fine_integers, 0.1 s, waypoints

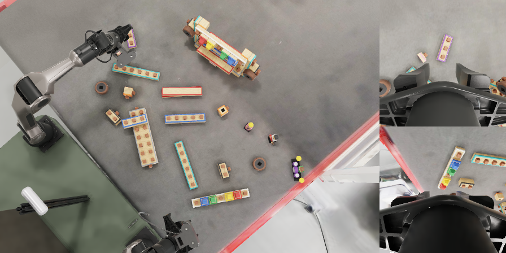R 197 -348 213, 55 -12 -83, 23 97 1, 44. L 457 332 164, 32 26 -91, 94 -17 29, 50. Camera 304 -226 1498, 10 10 -99, 74 -68 0
19653,-34832,21344,3048,25270,-787,4378,45744,33226,16438,22935,20126,6613,4995

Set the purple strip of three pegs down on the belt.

19641,-34848,21341,2959,25390,-753,4454,48882,34449,14566,24959,19035,7606,4982
